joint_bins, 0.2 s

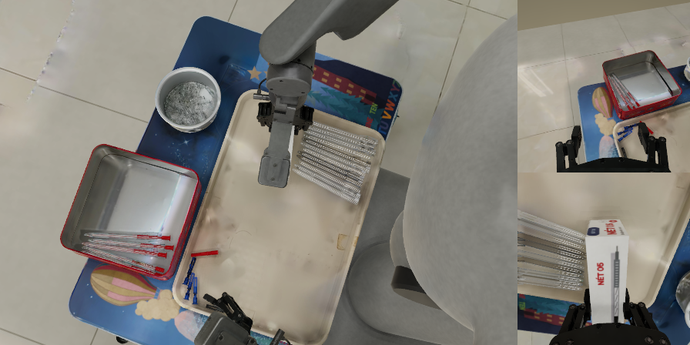R joints 30 40 -76 -98 -28 42 62, 270 -144 86, -1 1 -100, 97 25 0, 34. L joints 58 21 1 -128 -11 12 3, 266 212 233, 82 -14 -55, -18 -98 -2, 70. Camera 182 208 1107, 9 -25 -96, -94 -35 0

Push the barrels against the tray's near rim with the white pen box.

135 137 122 130 124 97 129 74 128 128 128 128 128 128 128 255
